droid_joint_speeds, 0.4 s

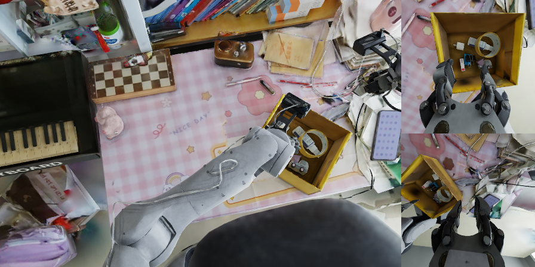R joints -3 -15 12 -86 -5 -3 75, 459 -461 243, 25 6 -97, 26 -97 1, 29. L joints 35 -103 -21 -69 46 22 -61, 390 -239 147, 29 -48 -83, -74 -67 13, 58. Camera 191 51 1032, 28 -6 -96, -20 -98 0

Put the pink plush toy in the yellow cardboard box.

[0.00, 0.00, 0.00, 0.00, 0.00, 0.00, 0.00, 0.76, -0.12, 0.28, -0.02, -0.32, -0.04, 0.33, -0.29, 0.30]
